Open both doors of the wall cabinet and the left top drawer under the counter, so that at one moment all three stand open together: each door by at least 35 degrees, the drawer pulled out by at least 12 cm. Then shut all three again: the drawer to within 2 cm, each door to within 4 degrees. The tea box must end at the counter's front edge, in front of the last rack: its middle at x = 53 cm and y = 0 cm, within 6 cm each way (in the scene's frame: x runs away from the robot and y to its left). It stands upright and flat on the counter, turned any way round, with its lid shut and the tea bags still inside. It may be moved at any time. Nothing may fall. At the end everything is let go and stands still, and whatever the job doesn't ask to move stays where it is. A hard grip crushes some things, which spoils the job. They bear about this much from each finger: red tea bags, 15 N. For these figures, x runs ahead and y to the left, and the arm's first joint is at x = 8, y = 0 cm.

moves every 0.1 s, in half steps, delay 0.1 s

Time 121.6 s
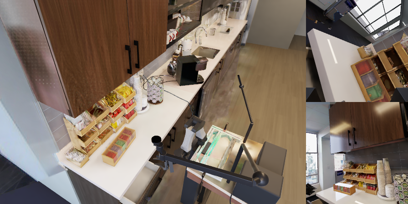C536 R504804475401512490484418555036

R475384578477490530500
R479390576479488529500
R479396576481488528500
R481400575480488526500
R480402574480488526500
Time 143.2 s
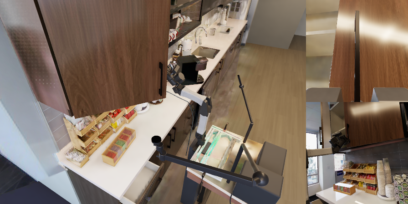C536 R506669585432431525535498594008

R594500489497492499493
R590500491497492499492
R594500494497494499492
R595500496497494499492
R591500497
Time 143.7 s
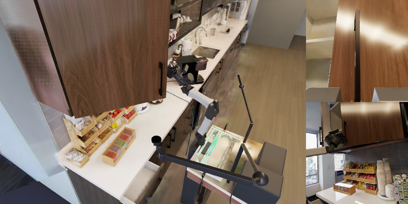C536 R523669582429432520528498596009

R595500500498496501492
R597500504498494501491
R590500505498494501491
R592500508497494504491
R589500510497496504491
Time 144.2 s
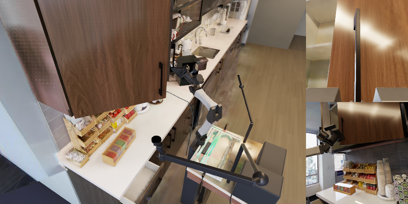C536 R540669582426434515522498598010

R584500510497496504490
R562500511
R551500512498498505490
R545500513498496505490
R545500513498496505490
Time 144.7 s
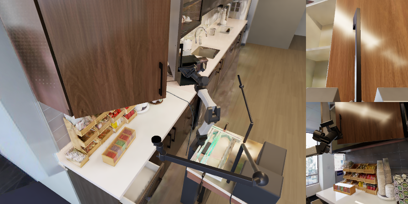C536 R553669583425435513519498598011

R540500511498498505490
R533500512
R528498510
R526498511497500504490
R525498509
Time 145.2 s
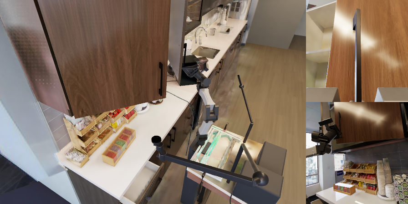C536 R559669584426434511516498599012

R527498508
R523498509
R515498508
R510498506
R507498505
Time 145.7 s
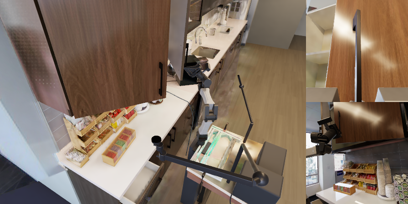C536 R562670585427433511516498599012

R507498505
R505498506
R505498506
R503498505
R503498505
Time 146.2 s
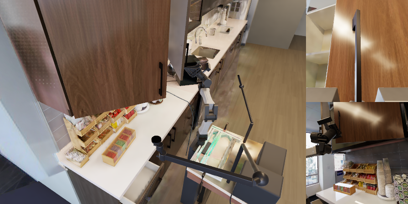C536 R563670585427433511516499599012

R503498505
R503498505
R503498505
R502498504
R502498504
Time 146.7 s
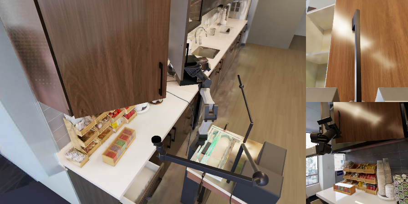C536 R563670585426433511516499599012

R502498504
R502498504
R502498504
R500498504
hold
R502498504
hold
R472498499
R443498494501506502490
R422498493499510503490
R412498496498514505490
R416496499499518507490
R422496502499520507490
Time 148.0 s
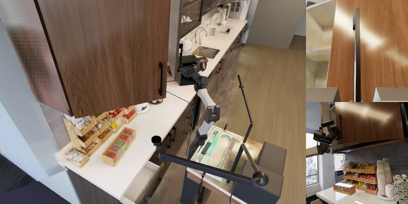C536 R550669583426434512517498599011

R423496504499520507490
R422496507498520505490
R421496509498520505491
R418496511498518505491
R417496514499518507491
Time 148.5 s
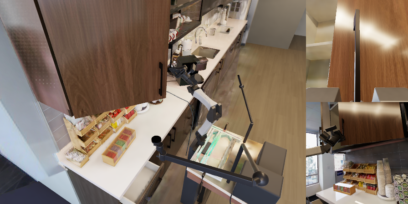C536 R532669582427434517524498597010

R420496515499518507491
R419496518499518507491
R420496519499518507492
R422496518501516506492
R423494520501516506492
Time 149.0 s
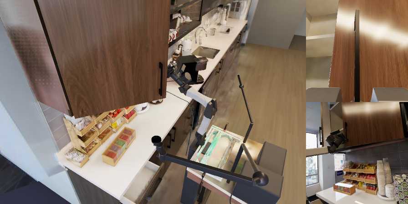C536 R514669584429433522531498595008

R423494520501516506492
R425494521499516507493
R425494525499516507493
R425494525499516507493
R426494527499516507493
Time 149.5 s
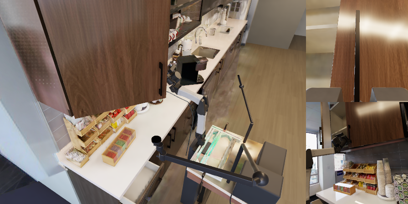C536 R496669588431433526537497593007

R433494528499516507493
R443494525499514507494
R455496521499512507494
R464496517501510506494
R472496515501508506494
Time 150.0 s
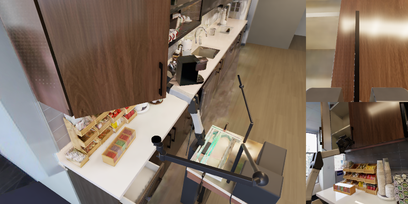C536 R482669593434432531544498590007

R479496511501506506494
R484496508501504506494
R486496507501504506494
R486496507501504506494
R486496507501504506494
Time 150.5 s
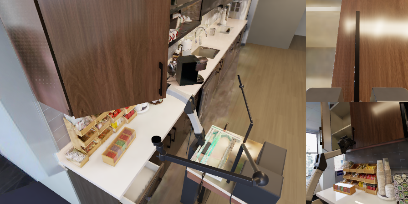C536 R477669595435432532547497588007

R486496507501502506494
R488496506501502506494
R495496503501502506494
R500496500501502506494
R502496499501502506494
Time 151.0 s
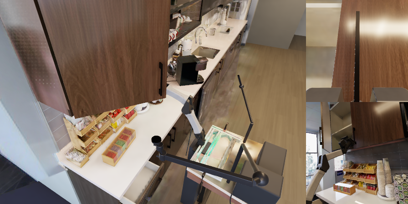C536 R474669596435432533548497588007

R502496499
R502496499
R502496499501500506494
R502496499
R502496499
R502496499
R502496499
R502496499
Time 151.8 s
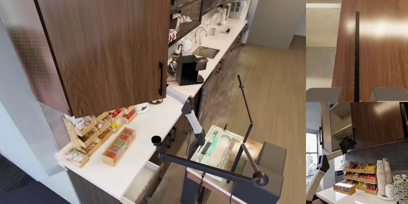C536 R474669596436431534548497587007

R502496499
R502496499
hold
R504496498
R504496498
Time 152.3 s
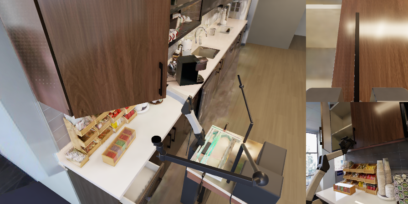C536 R474669597437430533548498587007

R502498499498500501524
R502498499498500501524
R502496499498498501521
R495496487
R491496478502492499500
R492496480502494499500
